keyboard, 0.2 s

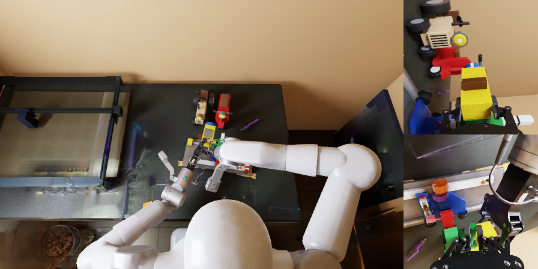R 40 1032 390, -21 92 32, -96 -26 13, 10. L 5 1061 447, 47 -2 88, 0 -100 -2, 46. Camera 1191, 0 91 42, 100 0 0

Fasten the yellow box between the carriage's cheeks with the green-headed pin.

R> d2 w4 x10 L> x45
